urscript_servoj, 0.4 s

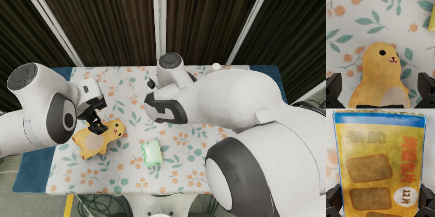R joints 10 33 10 -116 -11 149 -62, 562 -47 32, 1 -1 -100, 70 -71 1, 79. L joints -10 -11 6 -151 -16 144 29, 440 196 196, 8 -19 -98, -90 -43 0, 85. Camera 191 -33 868, 39 2 -92, 0 -100 -2
servoj([0.1677, 0.5841, 0.1725, -2.0276, -0.1992, 2.5976, -1.0797]) # right
rq_move(18) # right
servoj([-0.1713, -0.1967, 0.1044, -2.6283, -0.2790, 2.5132, 0.4999]) # left
rq_move(0) # left

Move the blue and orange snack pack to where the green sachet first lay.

servoj([0.1511, 0.5194, 0.1933, -2.0410, -0.1729, 2.5436, -1.1007]) # right
